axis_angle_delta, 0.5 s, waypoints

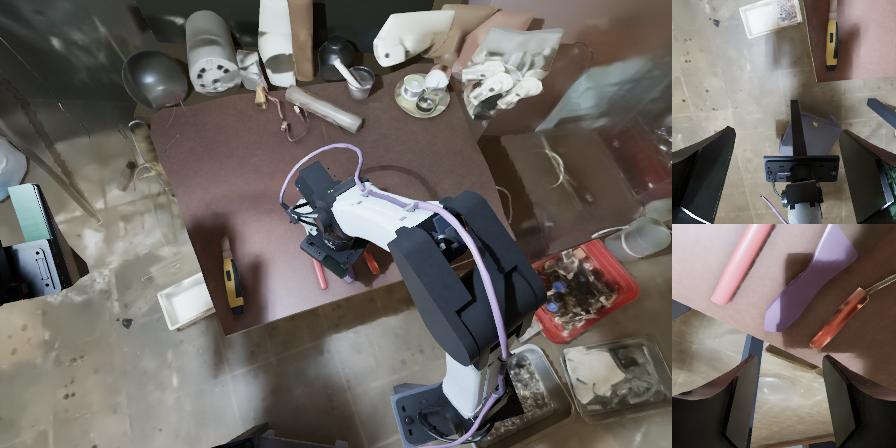R 299 -114 70, 5 5 -100, 63 -78 -1, 54. L 274 257 406, 48 -3 -88, -3 -100 1, 87. Camera 93 -34 800, 37 -9 -93, -25 -97 0

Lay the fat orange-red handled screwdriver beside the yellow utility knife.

right position: 1.7 -21.5 1.7; rotation: -0.07 -0.09 0.99 33.6; gripper: 5.5
left position: 0.0 0.0 0.0; gripper: 8.7
